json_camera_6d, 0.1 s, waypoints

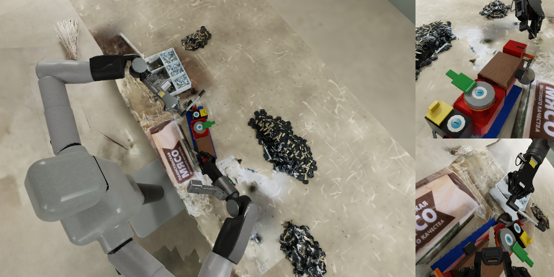R -27 76 857, -52 -62 59, 40 -79 -47, 25. L -130 -122 959, 62 66 43, -65 74 -19, 0. Camera 1046, 1 -24 -97
{"right": {"position": [-0.027, 0.076, 0.857], "rotation": [-0.756, 0.006, -0.654, 0.401, -0.786, -0.471], "gripper": 0.025}, "left": {"position": [-0.130, -0.122, 0.959], "rotation": [0.447, 0.163, -0.880, -0.649, 0.736, -0.193], "gripper": 0.000}}

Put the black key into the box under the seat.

{"right": {"position": [-0.001, 0.119, 0.867], "rotation": [-0.467, -0.297, -0.833, 0.778, -0.586, -0.227], "gripper": 0.000}, "left": {"position": [-0.128, -0.119, 0.959], "rotation": [0.443, 0.165, -0.881, -0.653, 0.733, -0.191], "gripper": 0.000}}
